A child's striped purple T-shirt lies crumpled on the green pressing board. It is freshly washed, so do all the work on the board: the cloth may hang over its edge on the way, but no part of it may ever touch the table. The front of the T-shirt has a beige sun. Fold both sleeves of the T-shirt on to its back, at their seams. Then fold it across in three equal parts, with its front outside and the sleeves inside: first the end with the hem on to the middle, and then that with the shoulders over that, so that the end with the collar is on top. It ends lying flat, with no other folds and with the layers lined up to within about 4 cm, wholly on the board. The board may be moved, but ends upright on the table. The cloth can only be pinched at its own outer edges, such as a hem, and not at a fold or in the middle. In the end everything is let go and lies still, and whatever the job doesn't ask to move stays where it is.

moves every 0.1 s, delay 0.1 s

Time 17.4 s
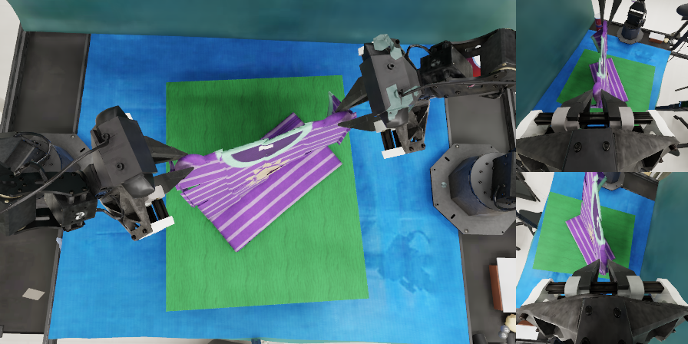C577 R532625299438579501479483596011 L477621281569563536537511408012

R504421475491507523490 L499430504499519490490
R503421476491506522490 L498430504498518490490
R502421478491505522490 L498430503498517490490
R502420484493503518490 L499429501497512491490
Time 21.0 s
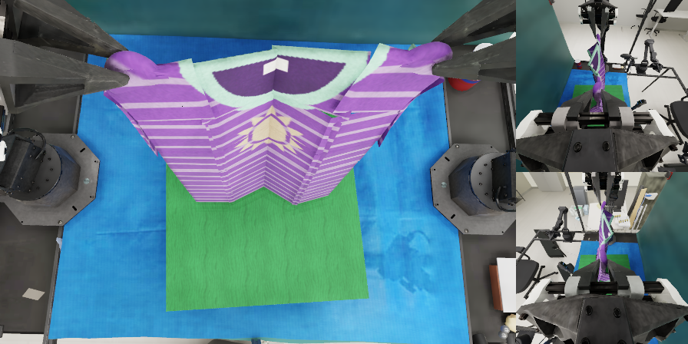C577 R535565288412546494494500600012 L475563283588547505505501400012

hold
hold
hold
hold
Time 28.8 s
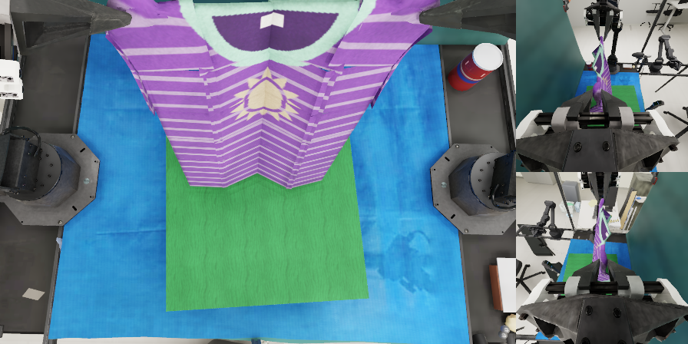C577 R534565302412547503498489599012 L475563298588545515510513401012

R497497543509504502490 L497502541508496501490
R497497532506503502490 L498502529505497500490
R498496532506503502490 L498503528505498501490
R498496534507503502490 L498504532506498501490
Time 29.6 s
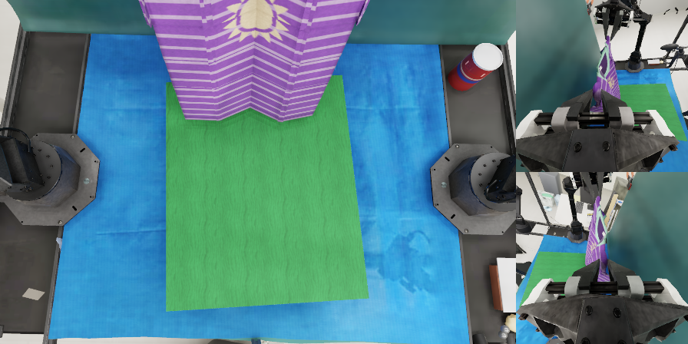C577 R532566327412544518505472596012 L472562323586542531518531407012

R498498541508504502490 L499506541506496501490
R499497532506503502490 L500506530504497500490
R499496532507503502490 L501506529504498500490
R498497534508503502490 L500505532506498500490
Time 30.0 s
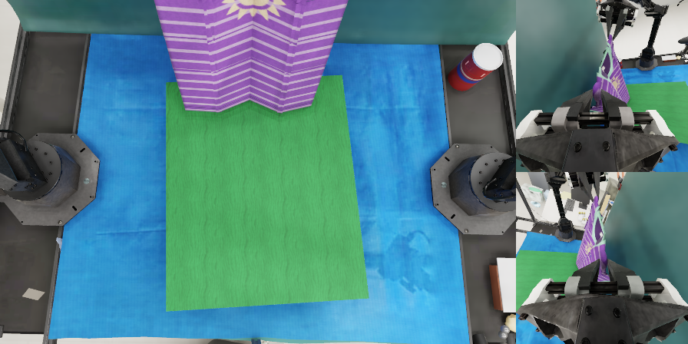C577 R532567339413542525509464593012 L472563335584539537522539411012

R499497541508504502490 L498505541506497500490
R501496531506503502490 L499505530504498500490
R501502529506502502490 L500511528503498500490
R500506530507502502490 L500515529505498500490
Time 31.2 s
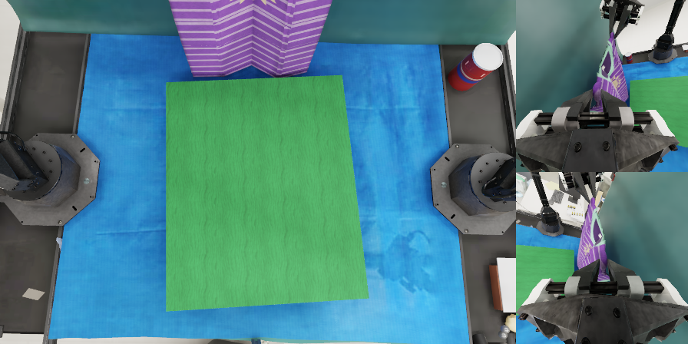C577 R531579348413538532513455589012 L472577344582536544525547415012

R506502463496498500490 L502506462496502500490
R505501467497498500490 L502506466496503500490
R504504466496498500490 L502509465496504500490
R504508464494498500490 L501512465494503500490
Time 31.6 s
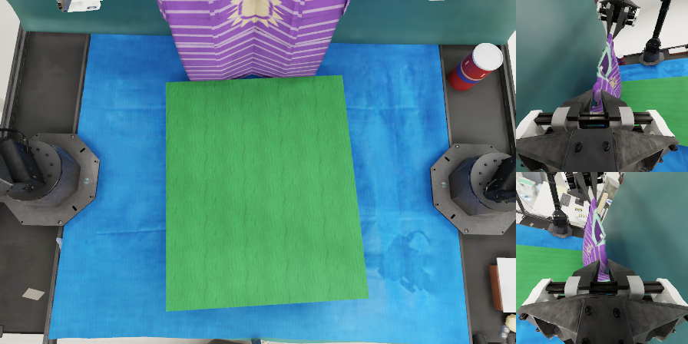C577 R532580337413540529511459591012 L473578332583538541523543413012

R504507466495497501490 L503511465494504500490
R504511465494496500490 L503514464493504500490
R504513464493497500490 L502518463492504500490
R504514465493497500490 L503518464492504500490
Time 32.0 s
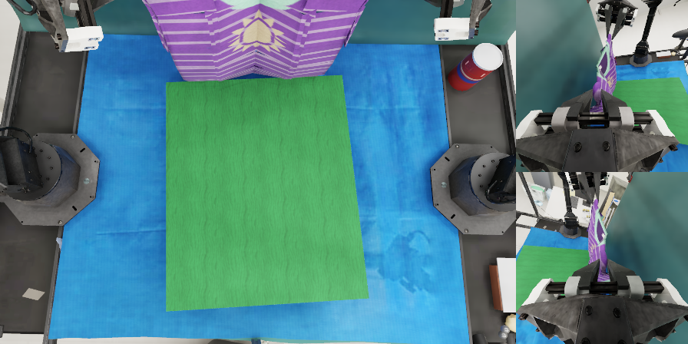C577 R533584325412542523508466594012 L473582321585540535521535409012

R503515464492496500490 L503519463492504500490
R504516464491496499490 L502519463492504500490
R503516464491496499490 L502519462492505500490
R503518463491496499490 L502520461492505500490
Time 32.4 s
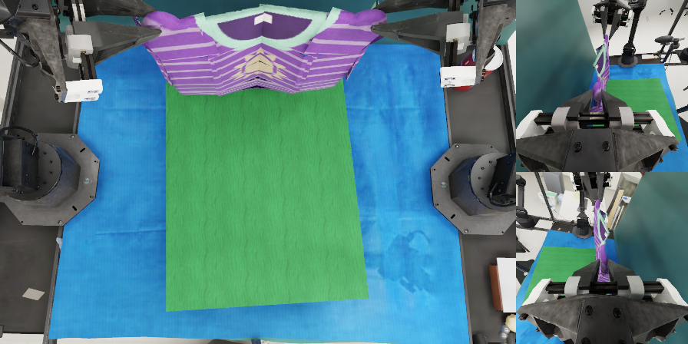C577 R533589312412544515504476597012 L474588308586543527517525405012

R503519462491496500490 L502521461491505500490
R504520461491496500490 L503521459491506500490
R503513473494497500490 L503516472494504500490
R502513476495497499490 L502514475495503500490
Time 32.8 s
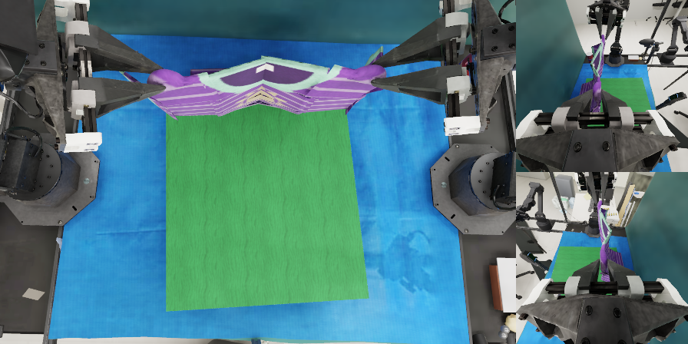C577 R534596299411546506500487599012 L475594295588545517512514402012

R502512478495497499490 L501514476495503500490
R502513476495497499490 L501514474495504500490
R501511479495497500490 L501513478496503500490
R501509483496498500490 L501510483497502500490
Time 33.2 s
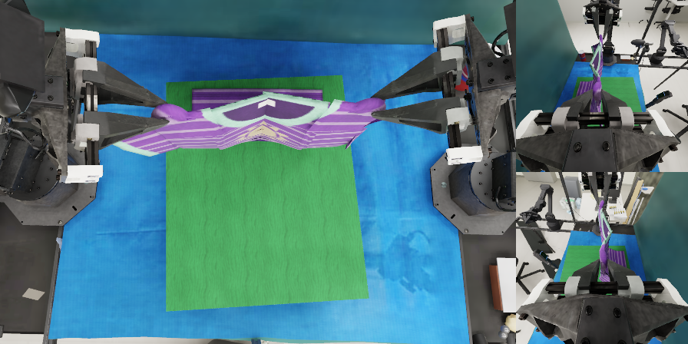C577 R535599291412547500497493600012 L475598287588546511509507401012

R501507489497499500490 L500508487
R501506490 L501508489498502500490
R501506492498499499490 L501507490
R500506491 L501506490498502501490
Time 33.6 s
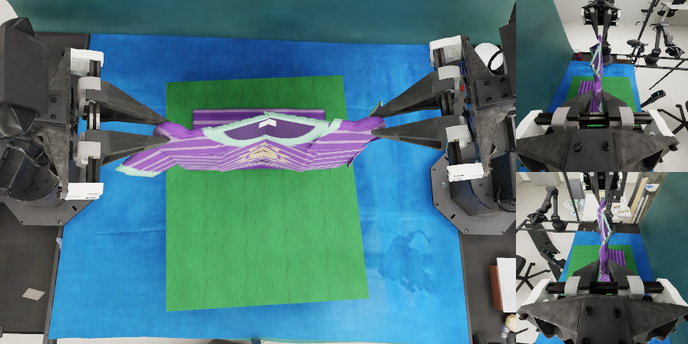C577 R535602287411546497495497600012 L475600283589545509508504400012

R500505493498499499490 L500508489
R500506492 L500508490498501501490
R501505493498499500490 L501508491
R501503495 L501506494
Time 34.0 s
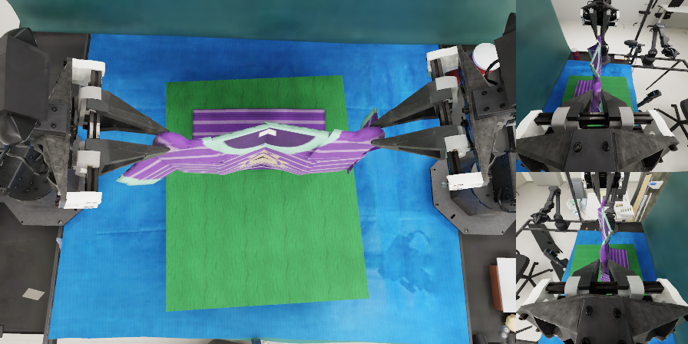C577 R535603284412547495494499600012 L475601280589546506507501400012

R500502498 L501505496
L501504497
L501505497
R500502499 L501505497
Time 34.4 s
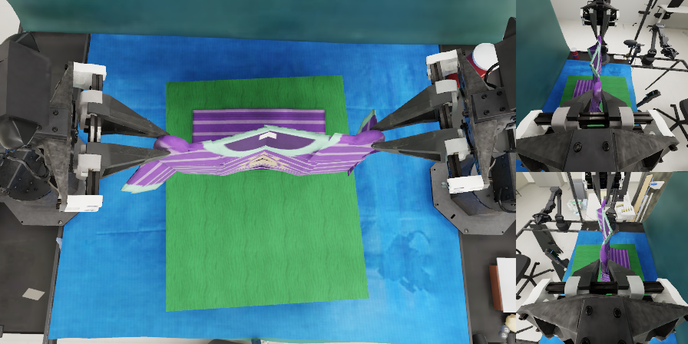C577 R535603284412547495494500600012 L475601280589546506507501400012

L501503498
hold
hold
hold
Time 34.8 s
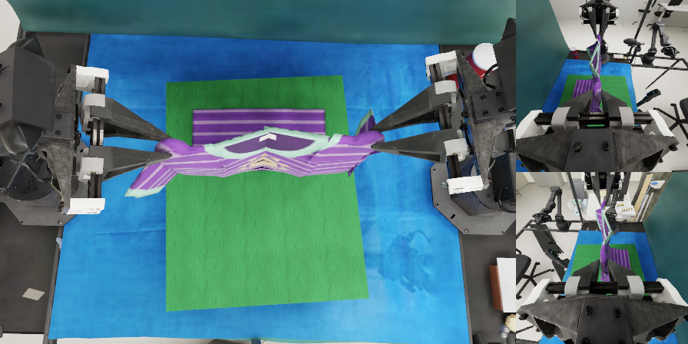C577 R535604283412547495494500600012 L475602279588546506506501400012

hold
hold
hold
hold
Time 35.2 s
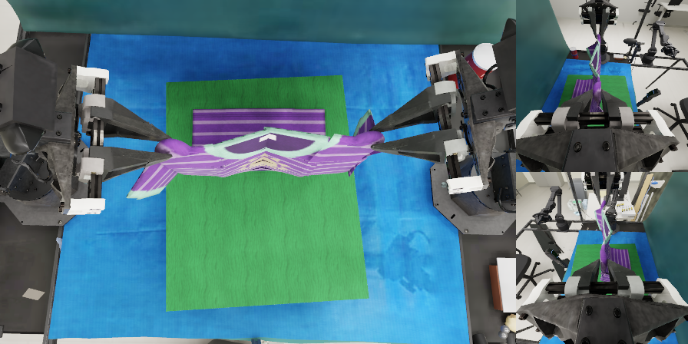C577 R535604283412547495494500600012 L475602279588546506506501400012

hold
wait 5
R500506496 L499507496
R500511492 L500512492
R501522484501500500490 L500522484
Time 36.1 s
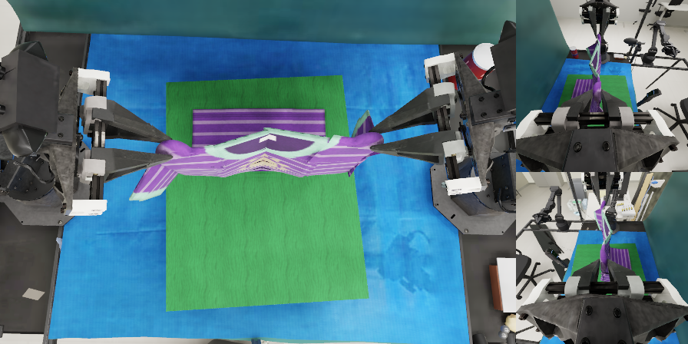C577 R535605283412547495494501600012 L475604279588547506506501400012

R501530479 L501529479502500500490
R501527480503499500490 L501528480
R501528480504499501490 L501528480503501500490
R501530481503500501490 L501531480
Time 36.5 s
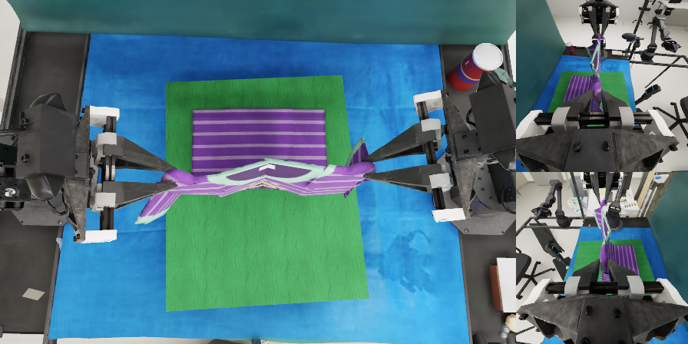C577 R536614276412547495495501600012 L475613272588547506507501400012

R501530480504500501490 L501532479
R502531479504500501490 L502532478503500500490
R502534479505499500490 L502533479504500499490
R501533479506499500490 L502532481504500499490
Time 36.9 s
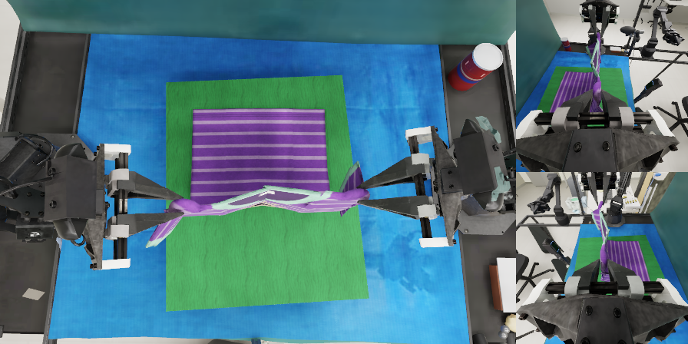C577 R536625269412547497497501600012 L476624264588547507507501400012

R502534480506499500490 L503532480504500500490
R503534480507499501490 L505531481505500500490
R504534481508500501490 L505530481505500500490
R502532477511499501490 L505523479507501500490
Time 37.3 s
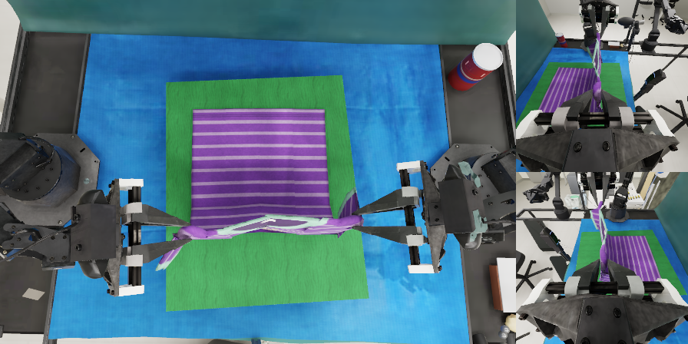C577 R538637261412547499497498600012 L477636256588547508507505400012

R501529473513497501490 L504515477508502500490
R500523477513497501490 L503508479507503500490
R495518477515497500490 L502498480510502500490
R490516476517498500490 L501491478513502501490
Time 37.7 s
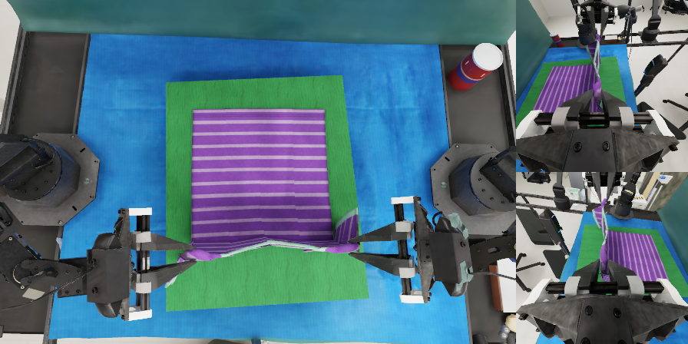C577 R538647251412547501494486599012 L478644248587548510503514401012

R486512475517500501490 L497489480518501501490
R483507477517501502490 L495490484520499501490
R481505480516502502490 L493491488521497502490
R480504481517502502490 L493491488521497502490
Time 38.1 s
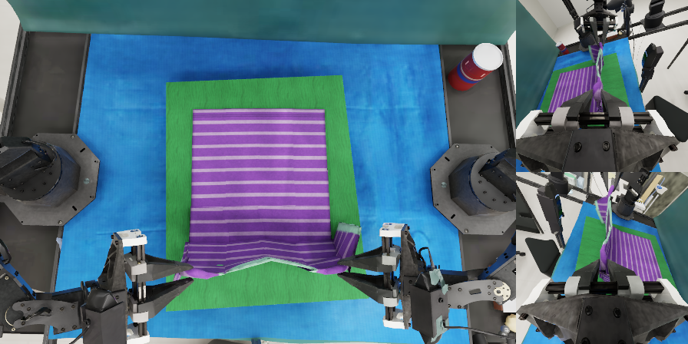C577 R534654243413548510492467594012 L476643241586547519500537407012

R480506482517502502490 L493493489518497501490
R480508483518502501490 L493494489515497500490
R480514487519503500490 L492498489509497500490
R481518489520504499490 L491501489504498499490
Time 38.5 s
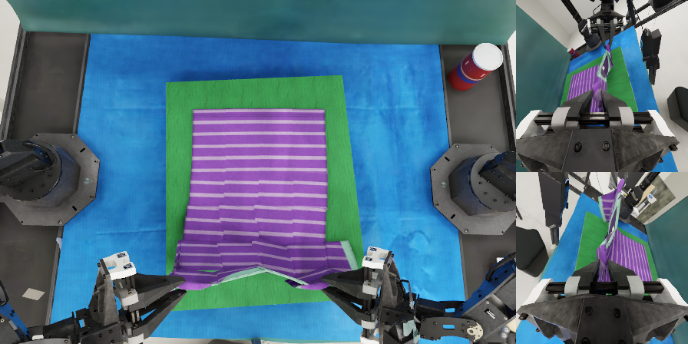C577 R528660237414547522492447585012 L474643237584544531501557418012

R482521491520505499490 L491504489
R484521492520505499490 L492505488
R492515494516504500490 L498509488
R501509496512503500490 L505512489
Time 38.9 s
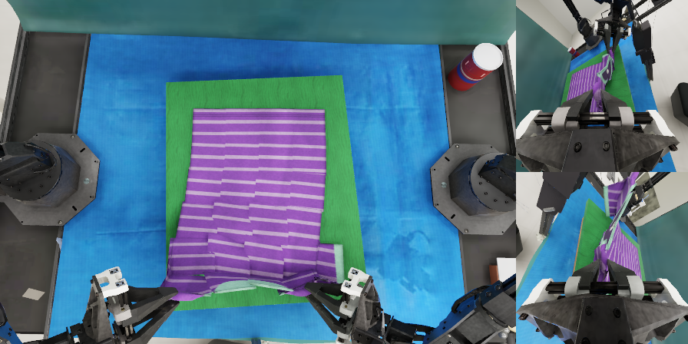C577 R523669234417543536493428569011 L471647233584543533501560420012

R514506499507503500490 L515517490
R524504501503502499490 L522519489
R529503504 L527519492498498498490
R532503506 L530520493499498498490
